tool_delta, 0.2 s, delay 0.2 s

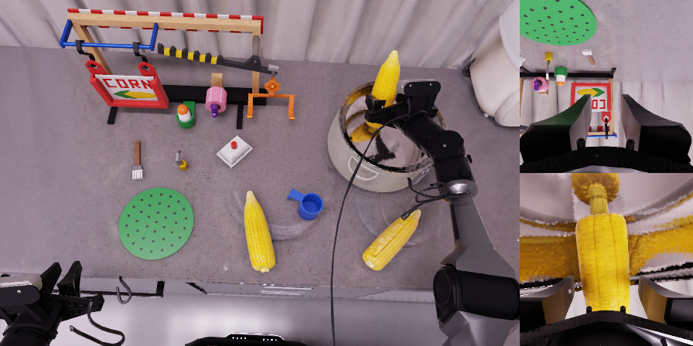R 306 636 472, -20 46 86, -98 -12 -17, 74. L -322 599 78, -7 57 82, -100 -1 -7, 28. Camera 772, 2 91 40, 100 -2 0

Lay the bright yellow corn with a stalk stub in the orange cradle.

R502506503498500500460 L500500500500500500501
